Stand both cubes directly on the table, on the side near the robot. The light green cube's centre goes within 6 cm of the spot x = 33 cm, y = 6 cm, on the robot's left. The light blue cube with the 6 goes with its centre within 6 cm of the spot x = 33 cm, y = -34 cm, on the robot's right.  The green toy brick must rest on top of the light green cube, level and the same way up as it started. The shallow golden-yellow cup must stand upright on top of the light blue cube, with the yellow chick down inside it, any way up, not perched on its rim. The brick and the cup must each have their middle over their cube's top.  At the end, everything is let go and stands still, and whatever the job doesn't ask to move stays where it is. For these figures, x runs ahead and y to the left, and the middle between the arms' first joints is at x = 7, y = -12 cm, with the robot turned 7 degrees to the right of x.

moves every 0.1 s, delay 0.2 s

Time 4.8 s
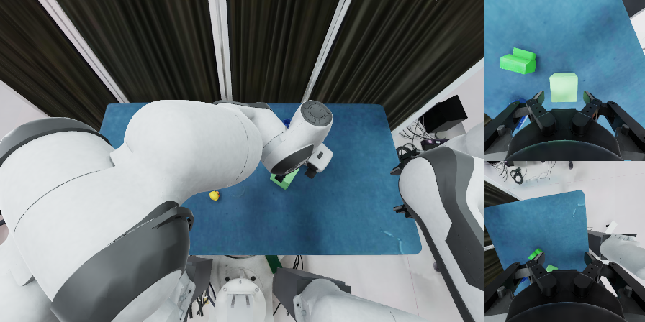C568 R594642287500600500484500401085e557556175 L538687319500600500440500420085e463555260

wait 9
L498509499500499500500
L497517499500498500500
L497519499
L497523499
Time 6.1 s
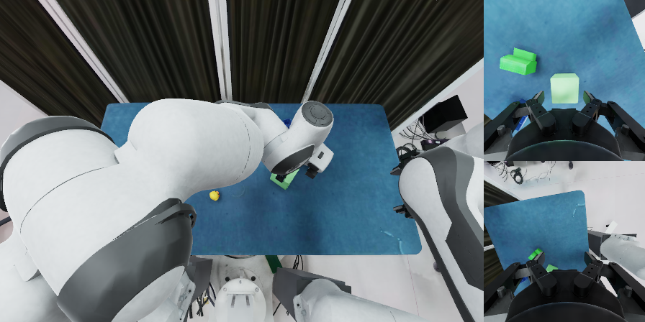C568 R594642287500600500484500401085e557556175 L539688319500600500441500420085e463556261

L498523500
L498522501
L499520501
L499518501
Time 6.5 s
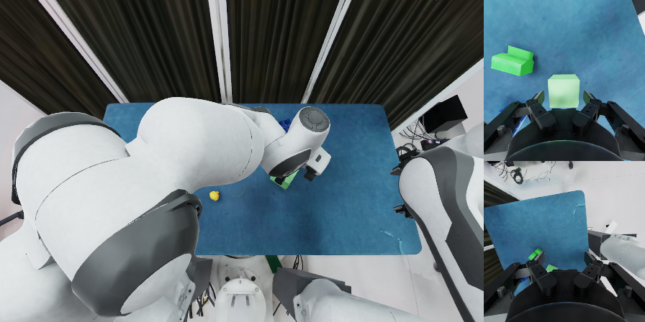C568 R594642287500600500484500401085e557556175 L539693318500600500442500419085e465557264

L499516501
L499515501
L499514501
L499512502
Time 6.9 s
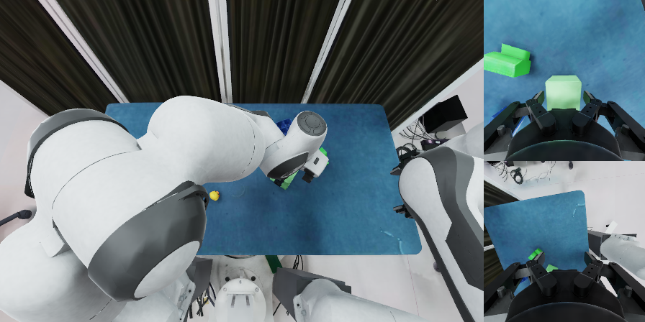C568 R594642287500600500484500401085e557556175 L539697318500600499442500419085e466559266

L499509502
L499507502
L499505502
L499504502
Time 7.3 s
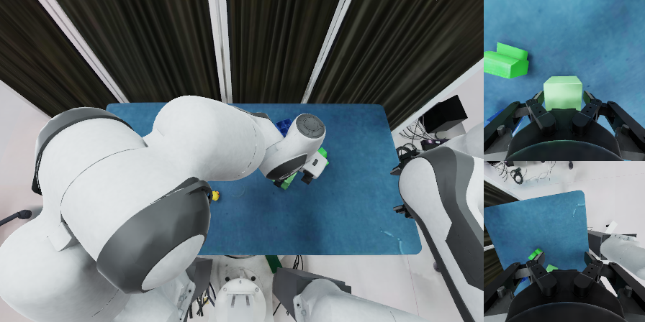C568 R594642287500600500484500401085e557556175 L539699318500600499442500419085e467560267

L499504502
L499503501
hold
hold
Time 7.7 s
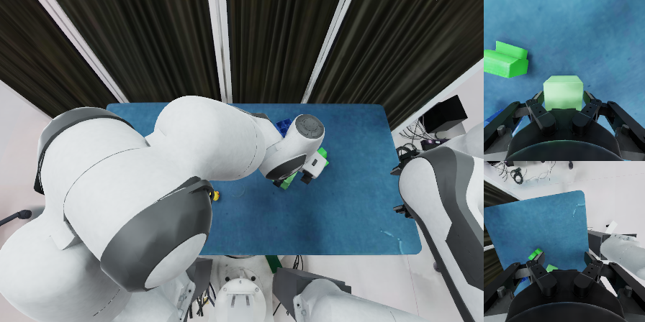C568 R594642287500600500484500401085e557556175 L539700318500600500442500419085e467560267

hold
hold
hold
L500499500500499500460
L500499500500499500460
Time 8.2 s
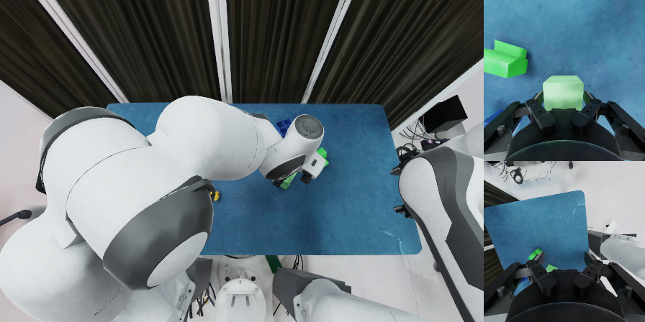C568 R594642287500600500484500401085e557556175 L538700318500600500442500419085e467561268

L500499500500500500460
L500499500500500500460
L500499500500500500460
L500499500500500501460
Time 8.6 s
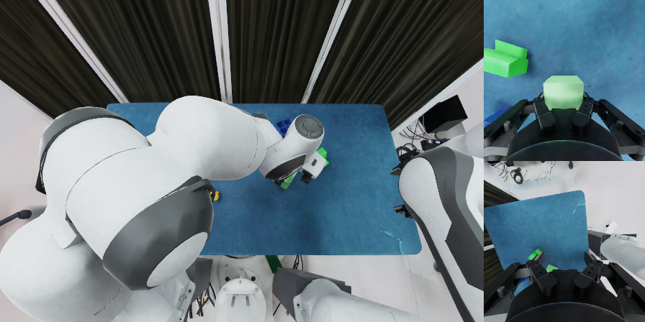C568 R594642287500600500485500401085e556556175 L538700319500600500442500418065e467561268

L500475500500500501460
L500451500
L499452499
L498460496
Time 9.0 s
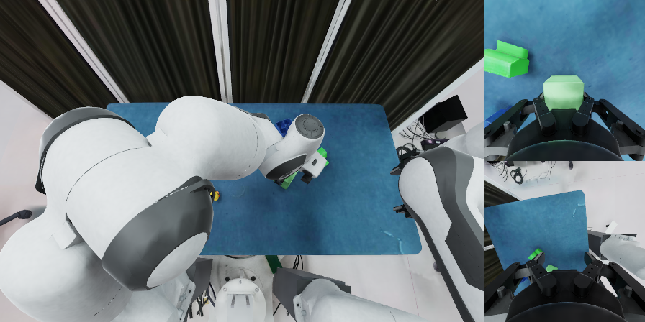C568 R594642287500600500485500401085e556556175 L539699319500600500442500418066e467560267

L495476494
L494490493497501500490
L494498494
L494502496
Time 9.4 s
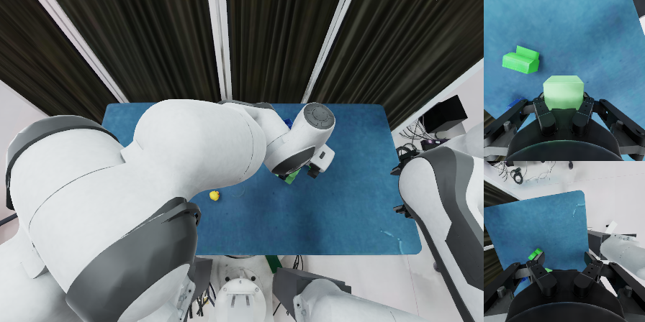C568 R594642287500600500485500401085e556556175 L540688320500600502443501418066e464556262

L496502498
hold
L502498500
L503498500
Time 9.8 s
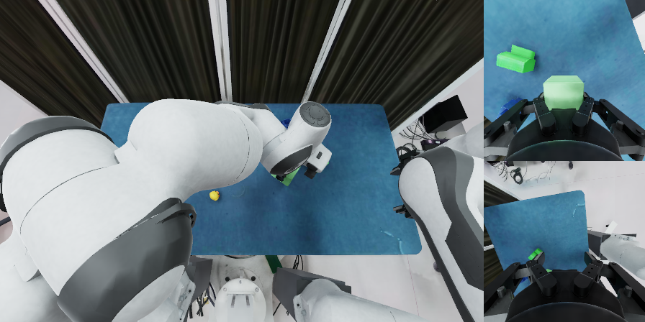C568 R594642287500600500485500401085e556556175 L538688319500600499443499418066e463556261

L502498501
L501499501
hold
hold
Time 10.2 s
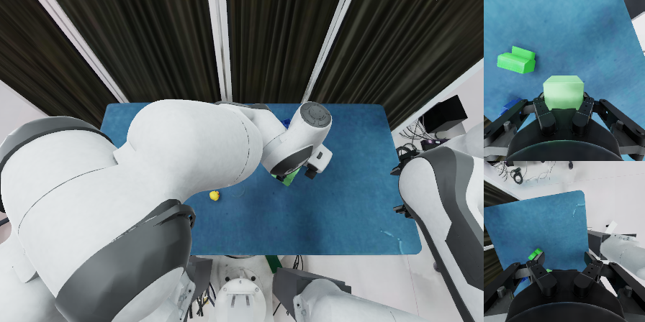C568 R594642287500600500485500401085e556556175 L538688318500600499442499418066e463556261

hold
L486498498500498500490
L472494494501496500490
L459491492501495500490
L451489490501495500490
L448489489502495500490
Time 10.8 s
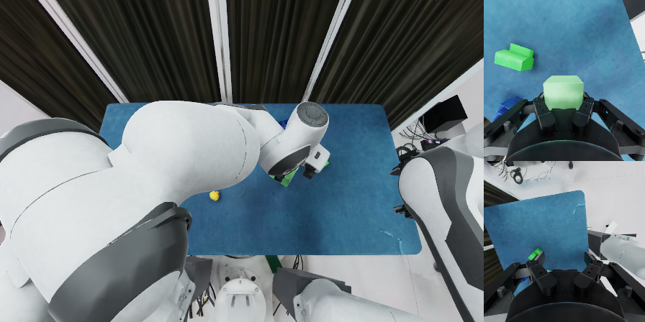C568 R594642287500600500485500401085e556556175 L535688317500600498444499417066e462554259

L448490489502495499490
L448491488503494499490
L448492489503494499490
L448492489503494499490
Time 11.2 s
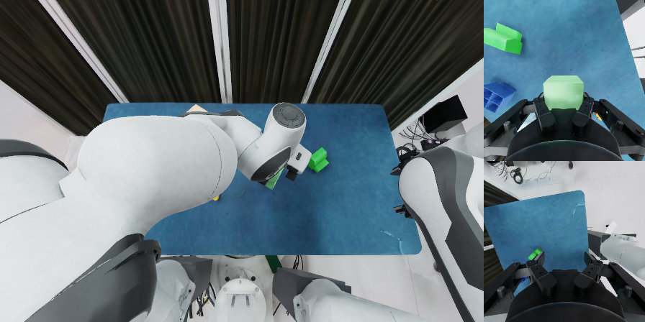C568 R594642287500600500485500401085e556556175 L521685314499600498450497414066e456550251

L448492489502495499490
L449492489502495499490
L449493490503495499490
L450493490503495499490
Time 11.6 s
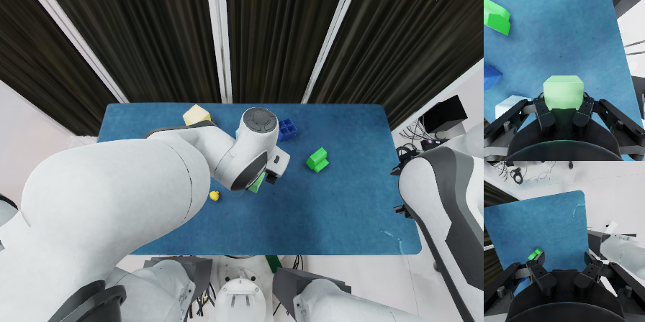C568 R594642287500600500485500401085e556556175 L506684311499600497455497411066e451547241

L450493490503495499490
L450493490503494499490
L450494490503494499490
L450494490503494499490
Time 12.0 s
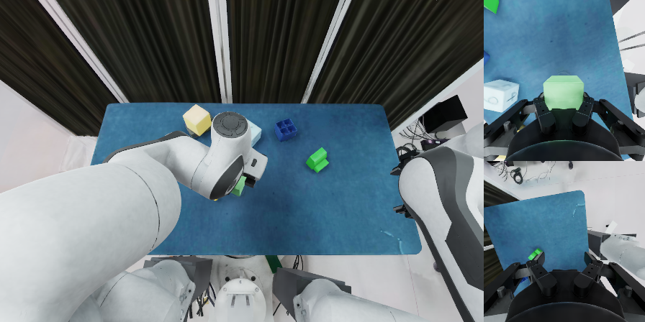C568 R594642287500600500485500401085e556556175 L492683308499600498461498408066e446546231

L451495489502495499490
L451496489502495499490
L451496489502495499490
L451496489502495500490
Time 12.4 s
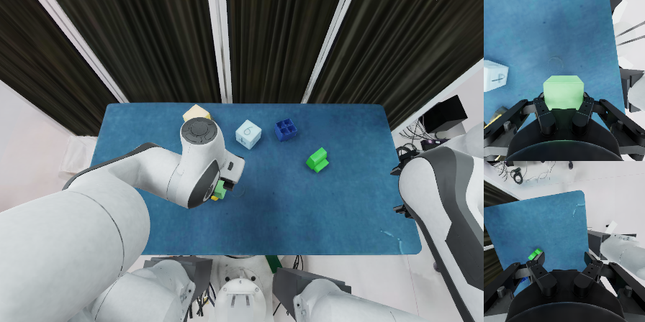C568 R594642287500600500485500401085e556556175 L477682305500600498467498406066e441546222

L451500488500495500490
L450504488498495501490
L452507489497495502490
L466517492497497502490
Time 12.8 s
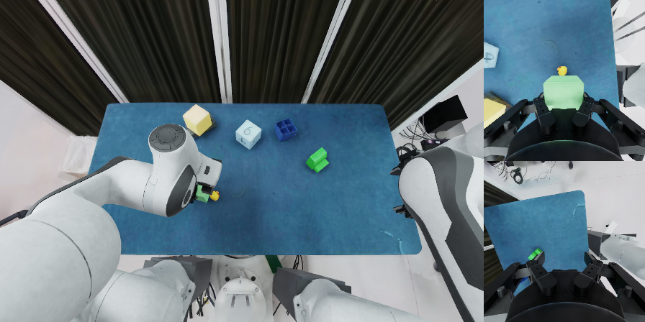C568 R594642287500600500485500401085e556556175 L463683301501600499474499403066e439547214

L481524496497499502490
L492526500
L497528503
L498528505
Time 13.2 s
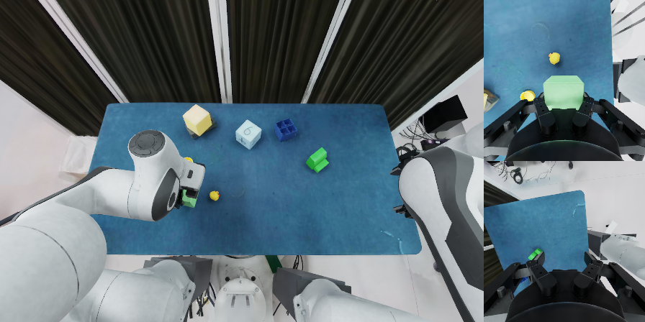C568 R594642287500600500485500401085e556556175 L454686298500600496479496402066e439547214

L498525505
L499522505
L499519506
L499516506
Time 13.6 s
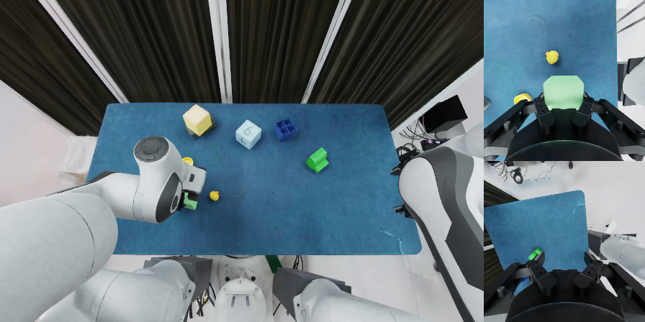C568 R594642287500600500485500401085e556556175 L453693298500600495478495402065e440546222

L499514507
L499514507
L499514507
L499511507
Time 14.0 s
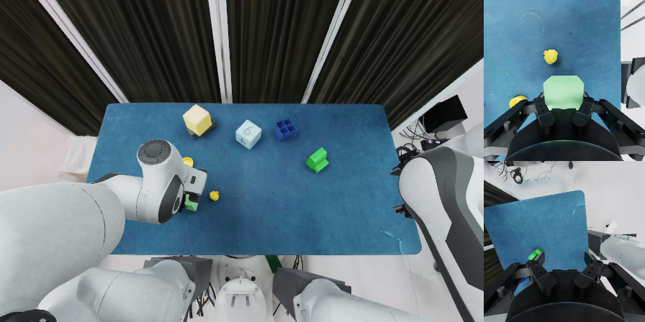C568 R594642287500600500485500401085e556556175 L453696297500600495478495403065e441546228

L499508507
L499506507
L500504508
L500503508
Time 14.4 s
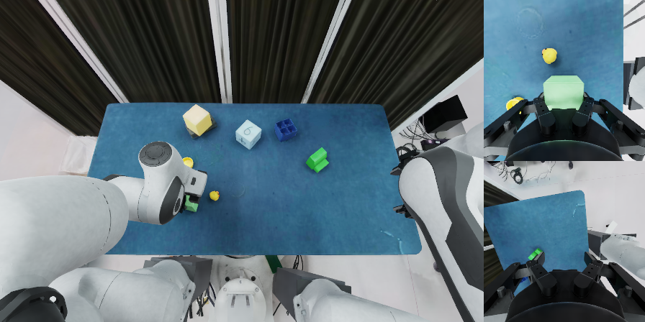C568 R594642287500600500485500401085e556556175 L453699297500600495478495403065e441546232

L500503508
L500503507
L500503505
L500502503
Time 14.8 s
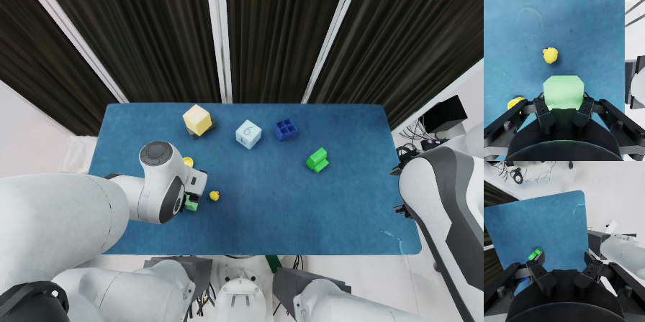C568 R594642287500600500485500401085e556556175 L453699298499600495477495403065e441546233

L500501501
hold
hold
hold
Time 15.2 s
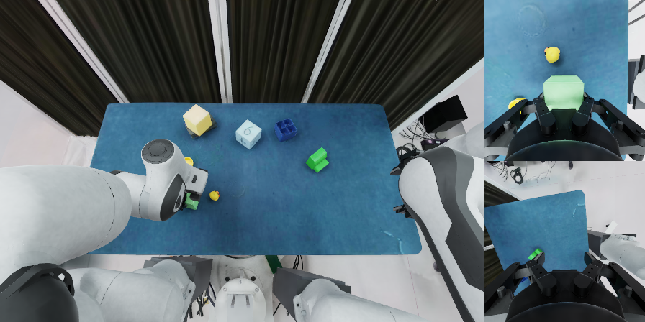C568 R594642287500600500485500401085e556556175 L453700299499600495477495403065e442546236

hold
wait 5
L500499499501500499520
L500499499501500499520
L501499498501500499520
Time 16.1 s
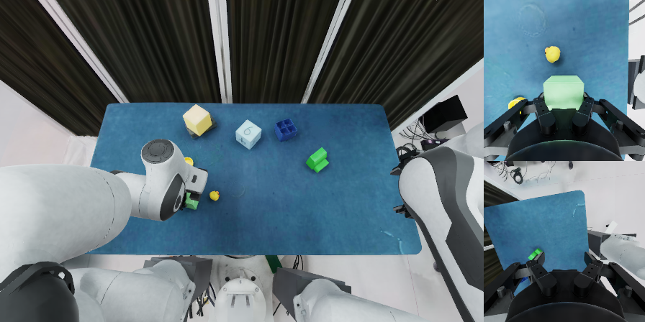C568 R594642287500600500485500401085e556556175 L453700299499600495477495403065e442546236

L501499497501501500513
L501476497500501500505
L501452498
L514450503502503499500
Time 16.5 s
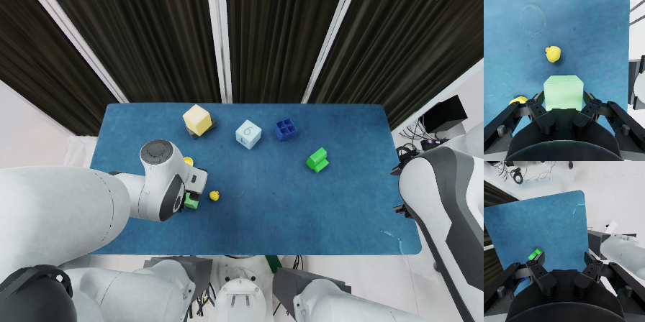C568 R594642287500600500484500401085e556556175 L453700300499600496478496403085e442546235

L528454508504505499500
L539466509505507498500
L545480509502507499500
L548489510499507500500
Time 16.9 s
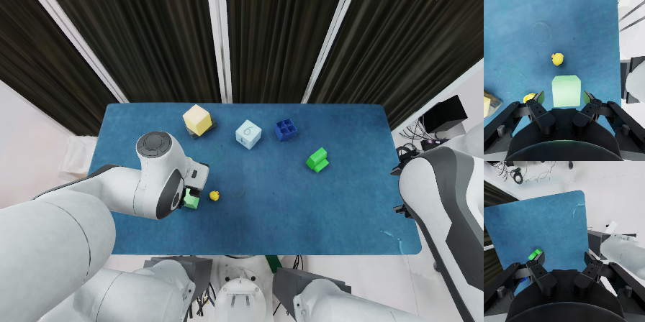C568 R594642287500600500484500401085e556556175 L457688301500600499474499403085e439546219

L550493512497507500500
L538498509496504501500
L539501510496504501500
L541503511495505501500
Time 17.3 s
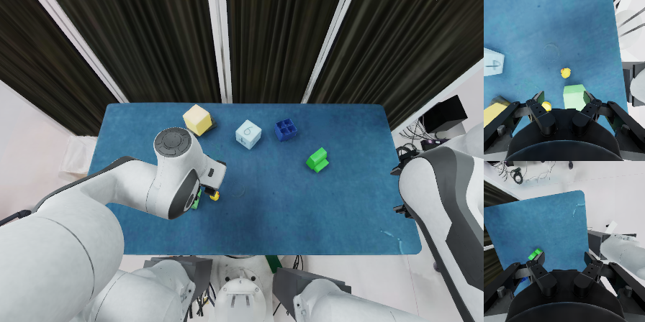C568 R594642287500600500484500401085e556556175 L469682304501600504466504406085e438547216

L548503513495506501500
L539503511495504501500
L542504511495504501500
L543505512495505501500
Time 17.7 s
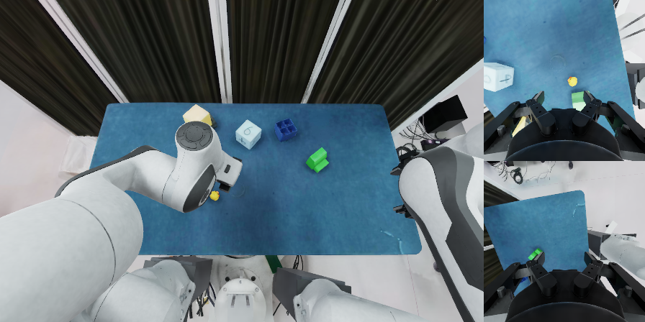C568 R594642287500600500484500401085e556556175 L479681307501600504460504408085e441546222

L549504513495506501500
L539505510495504501500
L540506511496504501500
L542506512496505502500
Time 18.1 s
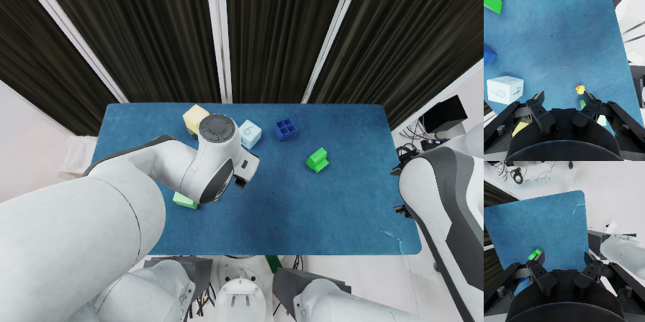C568 R594642287500600500484500401085e556556175 L491680310501600504455504411085e444546228

L547506514496506502500
L538506512496505502500
L540507512496505502500
L542508513496506502500
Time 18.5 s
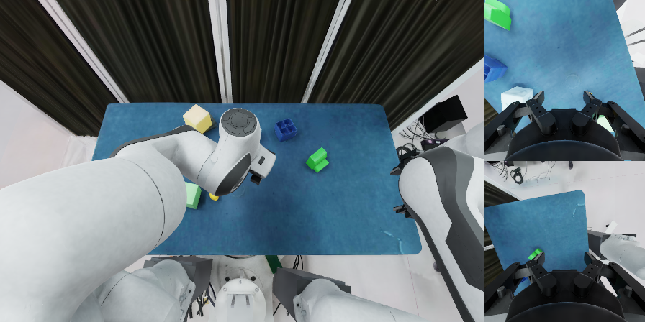C568 R594642287500600500484500401085e556556175 L501680313502600504450504413085e447546235

L548507515496507502500
L539507512496505502500
L541508512496505502500
L542509513496505502500
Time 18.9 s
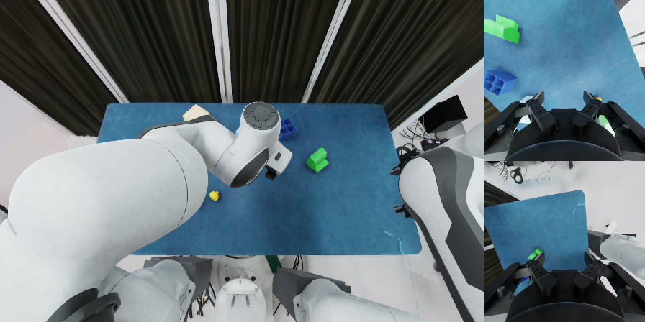C568 R594642287500600500484500401085e556556175 L512680317502600504444504417085e451547242

L548509515496506502500
L539509512496504502500
L541509513496505502500
L543510514496505502500
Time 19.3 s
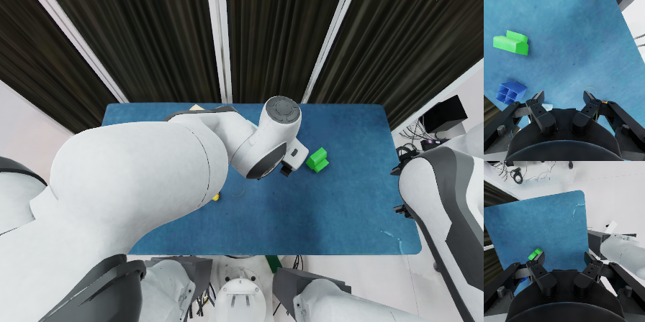C568 R594642287500600500484500401085e556556175 L523680320502600503439504421085e455549249

L548509516497506502500
L539509512497504502500
L541510513497505502500
L542511514496505503500
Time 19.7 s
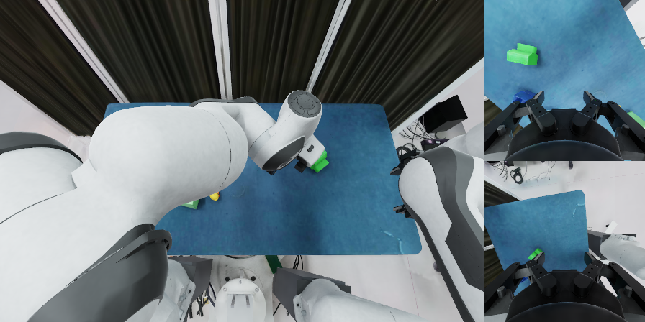C568 R594642287500600500484500401085e556556175 L534680323502600503435504424085e459552255

L548511516497506503500
L539511513497504502500
L541512514497504502500
L542513515497505502500
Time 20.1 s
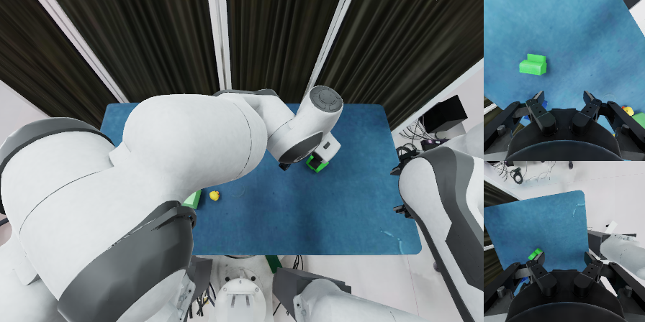C568 R594642287500600500484500401085e556556175 L543680325501600503431503428085e464556261

L544513517497506502500
L538512514497505502500
L534515513497504502500
L529516512497504502500
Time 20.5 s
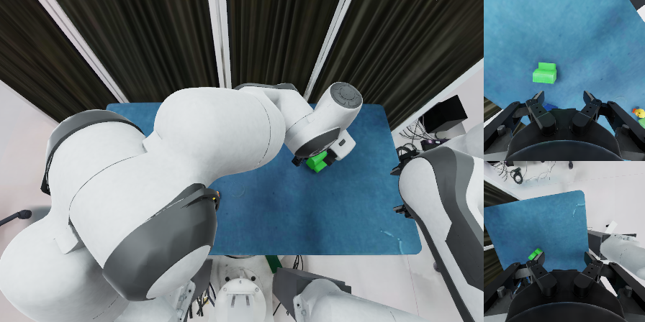C568 R594642287500600500484500401085e556556175 L554681328502600503427503432085e469560266

L525516512497504502500
L522515511497503502500
L519513510497503502500
L516512509497503502500
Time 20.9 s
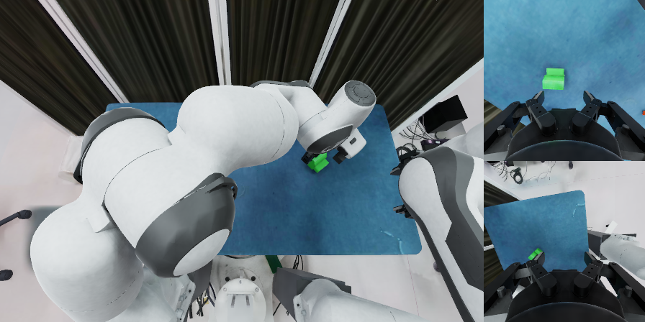C568 R594642287500600500484500401085e556556175 L563683331502600502424503435085e474566271

L514511508498503502500
L513511508498503502500
L512511507498503502500
L511511507497503502500
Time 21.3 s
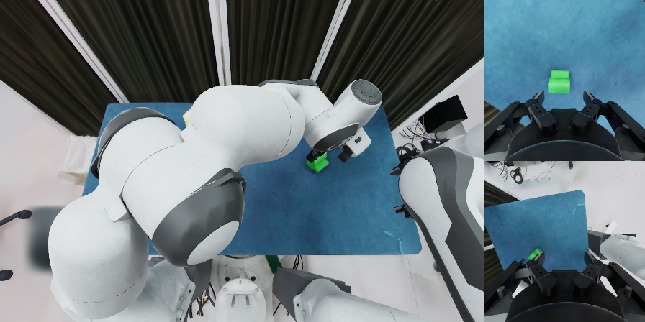C568 R594642287500600500484500401085e556556175 L567684332502600502423503437085e477569273

L508510507497502502500
L505510506498502502500
L503509506498502502500
L502508505498502502500
